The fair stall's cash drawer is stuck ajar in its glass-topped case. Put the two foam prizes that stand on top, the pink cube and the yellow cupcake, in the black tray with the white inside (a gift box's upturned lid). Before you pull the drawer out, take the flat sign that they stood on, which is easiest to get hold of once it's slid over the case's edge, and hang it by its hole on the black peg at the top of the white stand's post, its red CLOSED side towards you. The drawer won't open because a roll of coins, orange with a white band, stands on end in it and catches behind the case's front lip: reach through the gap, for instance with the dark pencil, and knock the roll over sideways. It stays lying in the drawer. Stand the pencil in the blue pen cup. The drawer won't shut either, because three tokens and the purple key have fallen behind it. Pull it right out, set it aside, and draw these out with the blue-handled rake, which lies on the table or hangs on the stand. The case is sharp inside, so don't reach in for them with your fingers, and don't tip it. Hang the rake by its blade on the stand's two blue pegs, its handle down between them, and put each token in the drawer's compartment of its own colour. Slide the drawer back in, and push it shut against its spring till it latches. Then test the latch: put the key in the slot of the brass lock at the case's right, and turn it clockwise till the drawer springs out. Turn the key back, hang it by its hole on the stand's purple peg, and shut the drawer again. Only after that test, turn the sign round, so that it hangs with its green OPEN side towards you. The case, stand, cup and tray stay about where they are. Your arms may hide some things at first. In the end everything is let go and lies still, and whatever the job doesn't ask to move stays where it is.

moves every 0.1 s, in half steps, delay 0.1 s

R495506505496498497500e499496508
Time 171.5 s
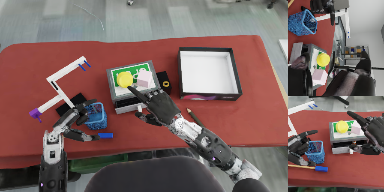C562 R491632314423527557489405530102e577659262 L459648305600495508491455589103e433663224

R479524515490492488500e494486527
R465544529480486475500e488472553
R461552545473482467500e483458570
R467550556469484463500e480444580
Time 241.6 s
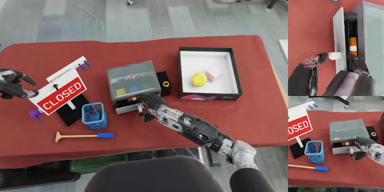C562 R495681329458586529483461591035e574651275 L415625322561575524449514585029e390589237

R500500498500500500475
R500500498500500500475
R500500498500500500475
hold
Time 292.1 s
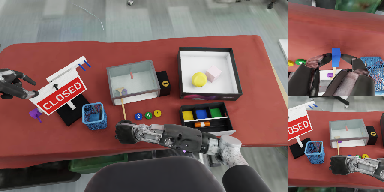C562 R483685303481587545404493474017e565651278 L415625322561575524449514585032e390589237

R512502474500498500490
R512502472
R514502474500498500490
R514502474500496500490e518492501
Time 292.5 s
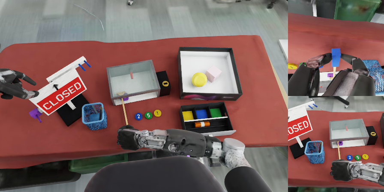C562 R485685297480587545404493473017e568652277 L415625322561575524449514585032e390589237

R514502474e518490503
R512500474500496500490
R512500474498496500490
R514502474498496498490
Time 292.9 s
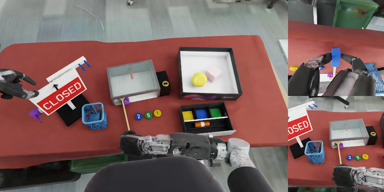C562 R487685292479587544405492470017e571651276 L415625322561575524449514585032e390589237

R514502474
R514502474500496500490
R514504474
R514506474500496500490
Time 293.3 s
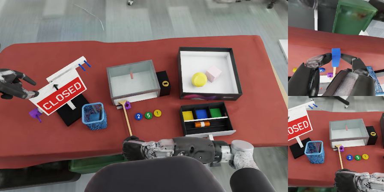C562 R490686287478587544406493468018e574651275 L415625322561575524449514585032e390589237

R514506474
R512502474498496500490
R512502474
R514502476500496500490
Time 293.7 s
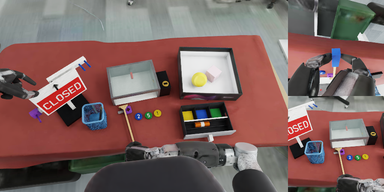C562 R492686282477587543407492465018e577651273 L415625322561575524449514585032e390589237

R511502483e510492503
R509500483e507492505
R509500481500496498490
R509500483
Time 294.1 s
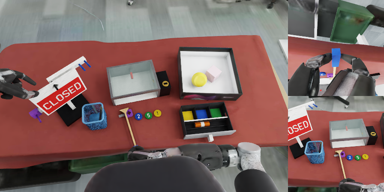C562 R494686279476587543407492463018e579650273 L415625322561575524449514585032e390589237

R508500485
R508502485
R508502485500498500490
R508502487
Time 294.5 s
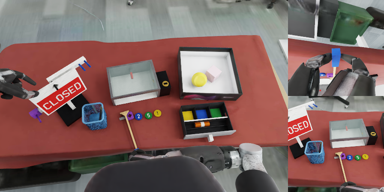C562 R496686276476587543408493462018e580650272 L415625322561575524449514585032e390589237

R505500491
R501490496
R500480502
R497474506
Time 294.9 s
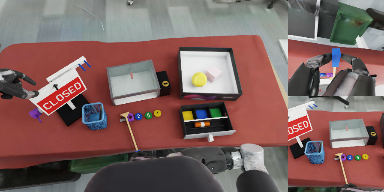C562 R496685275476587542408493462018e581650272 L415625322561575524449514585032e390589237

R497474506
R500486502
R500496500
hold
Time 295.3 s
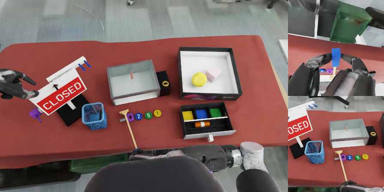C562 R496681275476587542408493462018e581649273 L415625322561575524449514585032e390589237

hold
R491488495490506511490e501504494
R466460487466518535490e501516482
R441420489444534564490e501528466
R438386507433546583490e501534456
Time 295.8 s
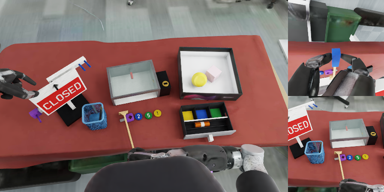C562 R491675274463588530408470474018e581651270 L415625322561575524449514585032e390589237

R457374532434550585490e501534452
R483390548449546571490e501528456
R500430538469532546490e501518470
R503472517487514518490e500506486
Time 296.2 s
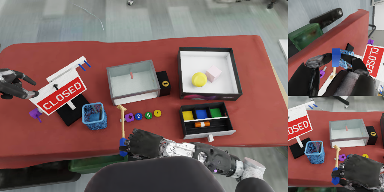C562 R483652280426565515439425523018e581657262 L415625322561575524449514585032e390589237

R500494502
hold
hold
hold
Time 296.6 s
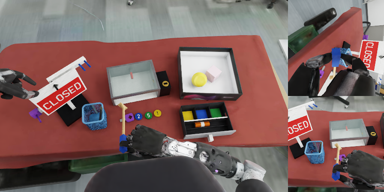C562 R483650281423562516443423528018e580658260 L415625322561575524449514585032e390589237

R495486503495502507490e495506495
R487450518481514531490e476520484
R485410544462528561490e455536465
R500388569447540579490e435546450
R530392596438550586490e422546439
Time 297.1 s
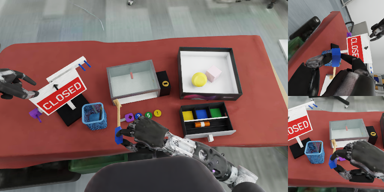C562 R481636288409539518475418551018e573663255 L415625322561575524449514585032e390589237

R562416609436554585490e419538435
R581450604440552576490e425526438
R578482583451542557490e437516450
R553500551469526534490e460508468
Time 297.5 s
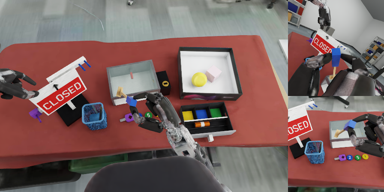C562 R494621309411498545540453578018e558670244 L415625322561575524449514585032e390589237

R521502519488510514490e486502488
R504502503
R500502500
hold
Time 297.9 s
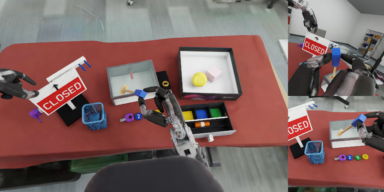C562 R498621313415493552551465579018e554671240 L415625322561575524449514585032e390589237

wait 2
L511498508504506501500e503504509
L544496527512524502500e509514532
L590494548520548501500e521526562
L631494559526568502500e537536587
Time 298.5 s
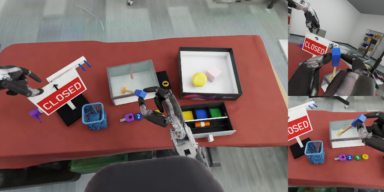C562 R498621313415493552551465579018e554671240 L421624325563575521460508592032e392591242

L655494556530578505500e552540597
L665498544529582509500e566540599
L660502527526580512500e575534590
L644506514521572511500e575528576
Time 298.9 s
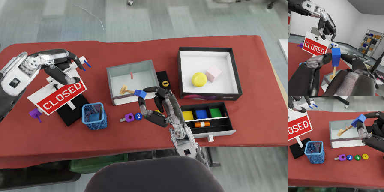C562 R498621313415493552551465579018e554671240 L451624335564577499517487598032e402598260

L613506505515556510500e566522557
L569504500509532507500e542512533
L526500500504512503500e516504513
L504498501
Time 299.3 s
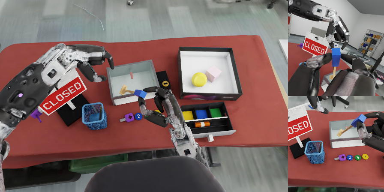C562 R498621313415493552551465579018e554671240 L471625336556581486549480585032e413602270

hold
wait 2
L512524500501504496500e508520503
L537580498500514488500e523568508
L557628486495520479500e538606506
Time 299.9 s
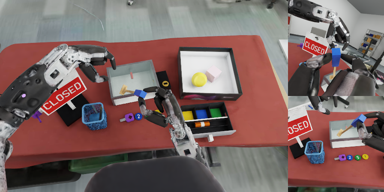C562 R498621313415493552551465579018e554671240 L473629336557581485552478582032e415605271

L549612481493516479500e533592499
L522554487494506489500e515542496
L505514497
hold
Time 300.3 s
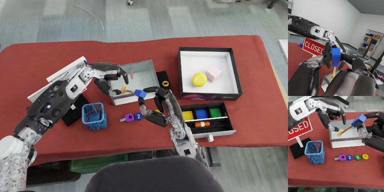C562 R498621313415493552551465579018e554671240 L480645334564574478557475578032e420619271

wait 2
L509512497e504506501
L525530494e512516500
L530536490e512518500
L517520493e506510499
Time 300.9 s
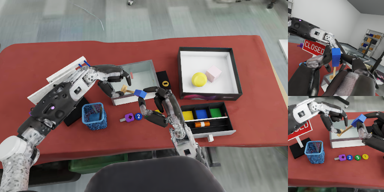C562 R498621313415493552551465579018e554671240 L483649333564574478557475578032e421621271

L502506498
hold
hold
hold
L500500500500500500467
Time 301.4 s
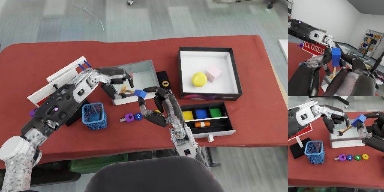C562 R498621313415493552551465579018e554671240 L485650333564574477557475579032e422622272

L500500500500500500467
L500500500500500500495
hold
hold
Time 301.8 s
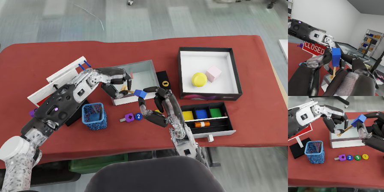C562 R498621313415493552551465579018e554671240 L485650333564574477557475579005e422622271

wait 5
R500500500500500500524
R500500500500500500524
R500500500500500500516
R500500500500500500506
hold
